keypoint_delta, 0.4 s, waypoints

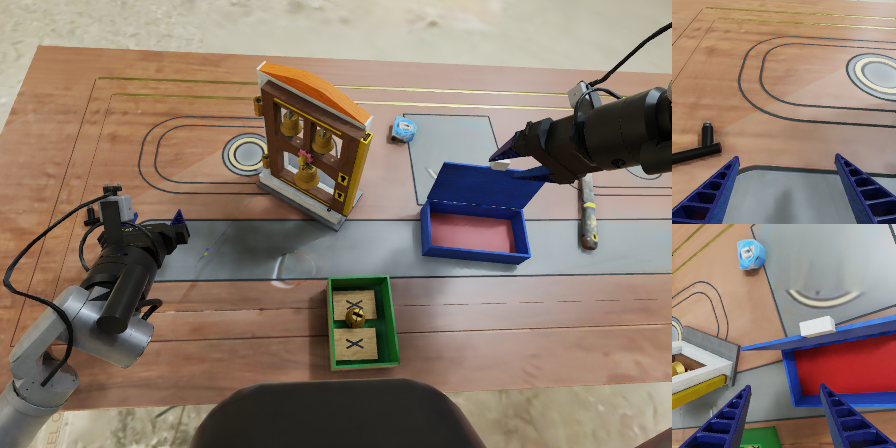R 344 503 368, -31 87 39, 87 43 -25, 58. L -292 667 327, -7 47 88, 99 -6 11, 82. Camera 723, 8 90 43, 100 -9 0

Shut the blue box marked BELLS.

R499508519529525487533496501 L452499502474520504456516463
